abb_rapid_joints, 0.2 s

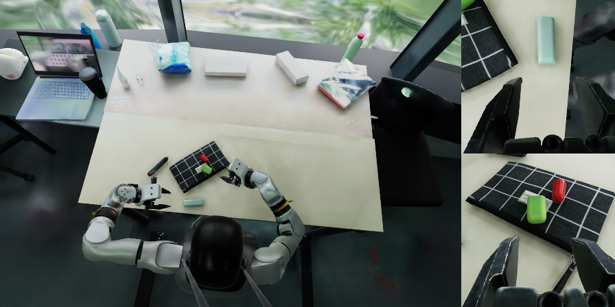R joints -46 -35 30 -6 29 45 40, 317 12 75, 28 79 -54, 94 -34 -1, 42. L joints 1 100 -29 1 -55 -25 -61, 191 205 73, 13 -74 -66, -98 -18 0, 43. Camera -11 -25 1065, 38 3 -92, 11 -99 2
T_ROB_R: MoveAbsJ [-45.8,-35.2,29.9,-6.0,29.3,44.7,40.3], vmax, fine, tool0;
T_ROB_R: g_MoveTo 42.2;
T_ROB_L: MoveAbsJ [0.9,100.1,-28.8,1.3,-55.1,-25.0,-60.8], vmax, fine, tool0;
T_ROB_L: g_MoveTo 42.7;

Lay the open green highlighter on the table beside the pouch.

T_ROB_R: MoveAbsJ [-46.0,-35.1,30.1,-6.3,29.3,44.8,40.2], vmax, fine, tool0;
T_ROB_L: MoveAbsJ [0.7,100.0,-29.0,1.6,-54.9,-24.3,-61.2], vmax, fine, tool0;
T_ROB_L: g_MoveTo 43.3;
